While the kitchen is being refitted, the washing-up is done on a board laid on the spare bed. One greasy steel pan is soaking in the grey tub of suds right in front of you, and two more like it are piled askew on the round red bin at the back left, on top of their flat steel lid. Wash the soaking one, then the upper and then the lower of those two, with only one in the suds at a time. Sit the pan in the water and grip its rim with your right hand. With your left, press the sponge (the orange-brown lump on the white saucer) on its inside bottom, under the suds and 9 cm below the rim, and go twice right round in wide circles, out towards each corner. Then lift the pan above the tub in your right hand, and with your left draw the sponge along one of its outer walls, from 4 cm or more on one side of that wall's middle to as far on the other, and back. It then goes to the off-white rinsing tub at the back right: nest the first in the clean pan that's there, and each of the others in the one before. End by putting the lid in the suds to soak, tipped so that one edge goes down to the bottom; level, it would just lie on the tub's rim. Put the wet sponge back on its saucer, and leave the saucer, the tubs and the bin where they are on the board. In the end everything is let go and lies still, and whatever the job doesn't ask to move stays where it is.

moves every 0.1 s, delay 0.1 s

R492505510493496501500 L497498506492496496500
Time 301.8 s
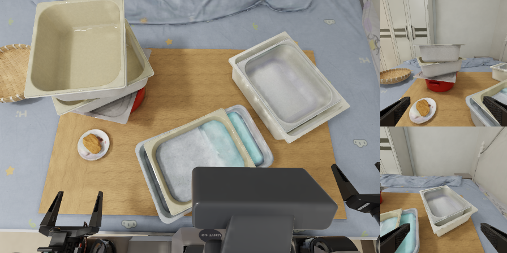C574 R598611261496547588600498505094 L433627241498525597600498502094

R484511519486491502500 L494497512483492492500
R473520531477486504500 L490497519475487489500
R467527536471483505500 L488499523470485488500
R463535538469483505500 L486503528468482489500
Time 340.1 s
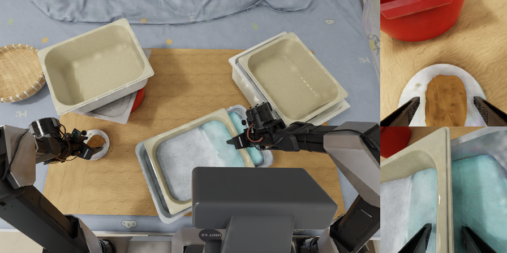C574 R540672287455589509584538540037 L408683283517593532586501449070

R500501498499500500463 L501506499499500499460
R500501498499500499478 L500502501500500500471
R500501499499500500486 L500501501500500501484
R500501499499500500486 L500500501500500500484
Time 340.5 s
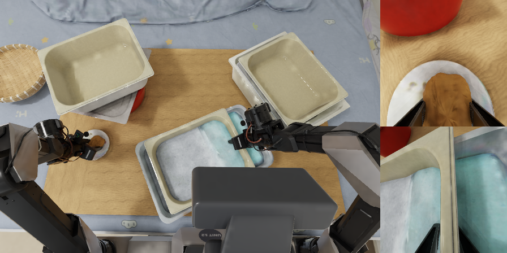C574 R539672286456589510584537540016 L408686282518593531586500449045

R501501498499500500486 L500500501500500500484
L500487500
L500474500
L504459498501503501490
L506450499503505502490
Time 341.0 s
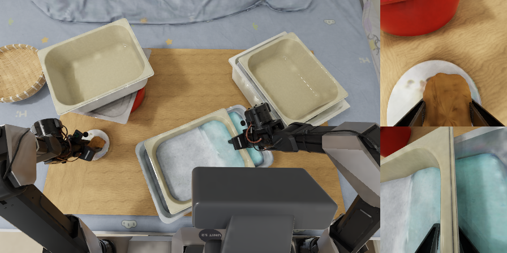C574 R539672286456589510584537540016 L410682281519594527586497449045

L517442497503507501490
L526439495503509501490
L543454498504509501490
L558471502505508502490
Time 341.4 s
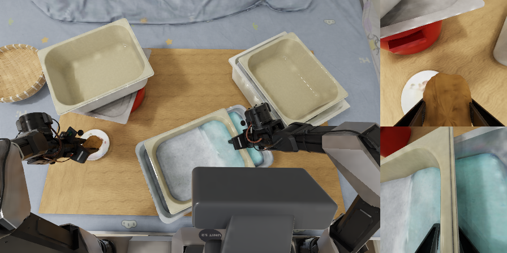C574 R539672286456589509584538540016 L418663278522594525581497442045

L568485500503508500490
L570491499503509499490
L570493500503508499490
L571494500502508499490
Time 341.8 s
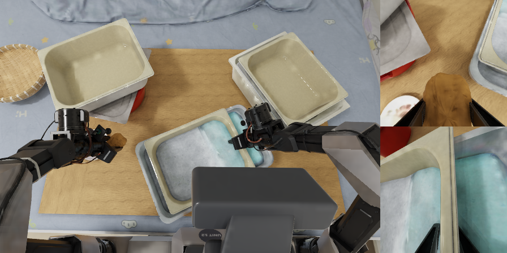C574 R539672286456589509584538540016 L442659279523594526577499436045

L571495500502509499490
L570495501502508499490
L571498500501508499490
L571499500501508499490
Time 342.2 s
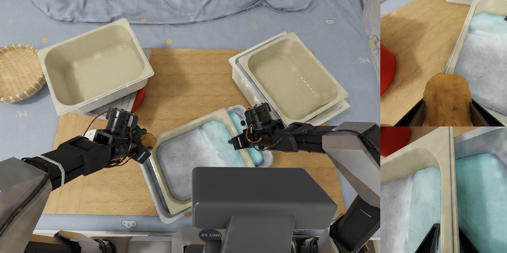C574 R539672286456589509584538540016 L468657280525593527572500431045

L570500499500507499490
L569500499500507499490
L559501499500506500490
L549502499500505500490
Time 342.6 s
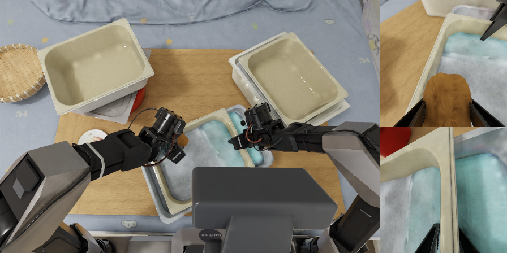C574 R539672286456589509584538540016 L494655280528592526567500426045

L527502499500503500490
L510501499
L500500500
hold
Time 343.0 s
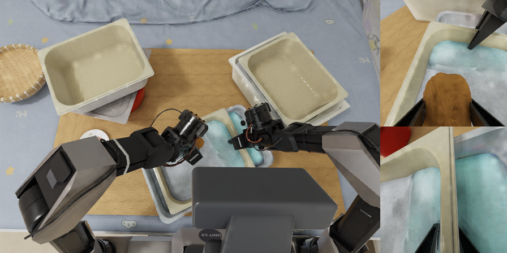C574 R539672286456589509584538540016 L504656280529593524564500423045

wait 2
L501514502500503500490
L504528503501507500490
L505548502500510502490
L506562500498512503490
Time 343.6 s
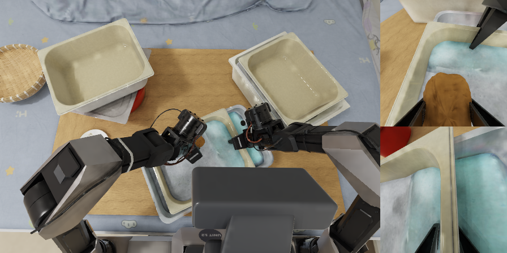C574 R539672286456589509584538540016 L506661282531591525559502419045

L504556500498509503490
L502546501498506503490
L504534502498503501490
L505527505
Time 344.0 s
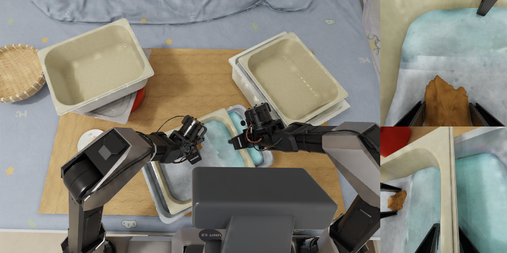C574 R539672286456589509584538540016 L507680282531593521549503413045

L489516498
L473509489
L454506478
L442507468498500504490
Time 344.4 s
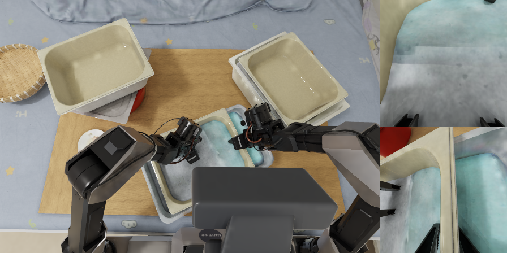C574 R539672286456589509584538540016 L505683282536591523549502413045

L458508452497500504490
L479508440496500504490
L504509434496502504490
L519508433495504503490
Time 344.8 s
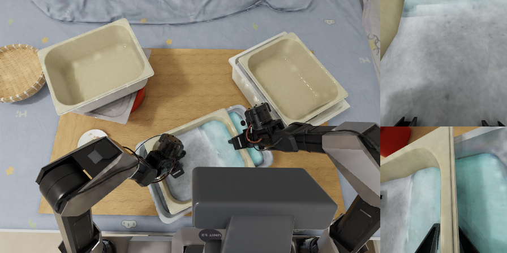C574 R539672286455589509584538540016 L493684269533591526553505415045

L538507457495505502490
L550507483496505502490
L558505505498503501490
L558506515
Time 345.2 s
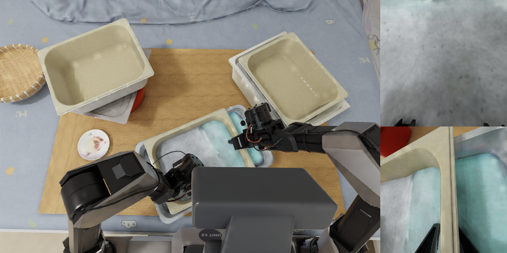C574 R539672286455589509584538540016 L508684258532592522551503414045

L556506522500502499490
L555505526501501497490
L532505537
L512506547500501498490
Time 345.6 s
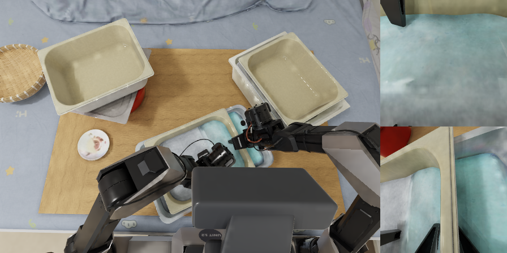C574 R539672286456589509584538540016 L529683267534591522549503413045

L486505555
L471506558
L453506531499498504490
L441507507498497506490
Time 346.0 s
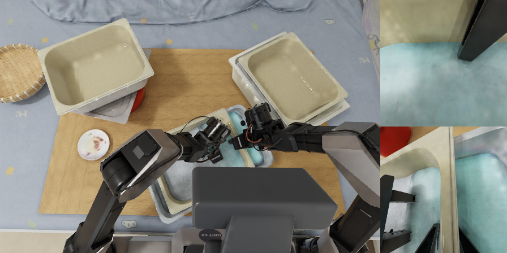C574 R539672286456589509584538540016 L526682286538590522547501412045

L435507484497499506490
L434507475497500505490
L435507468497499505490
L436508465497499504490
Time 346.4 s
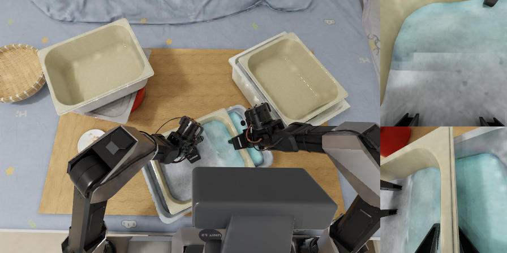C574 R539672286456589509584538540016 L505683283536591523548503412045

L458508452497500503490
L479508441496500504490
L504508434495502504490
L519508433495503503490
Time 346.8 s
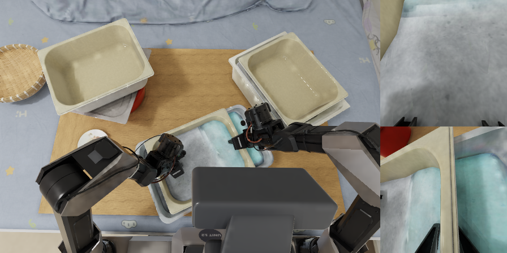C574 R539672286456589509584538540016 L494684266533591525553505415045

L537507457496504502490
L550506483497505502490
L557506505497504501490
L559506515498503500490
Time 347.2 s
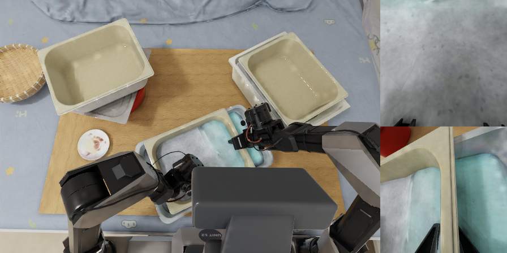C574 R539672286456589509584538540016 L508684258532592522551503414045

L556506522500501499490
L554506525501501498490
L532506536
L511506547500501499490
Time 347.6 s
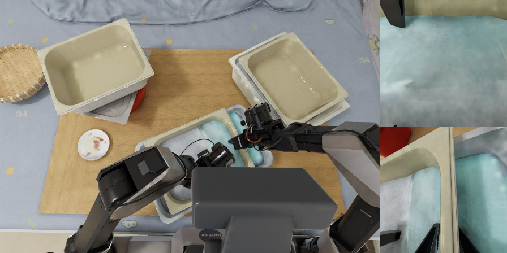C574 R539672286456589509584538540016 L529683267535591522548502413045

L486505555
L471505557
L454506531499498504490
L442506508498497505490
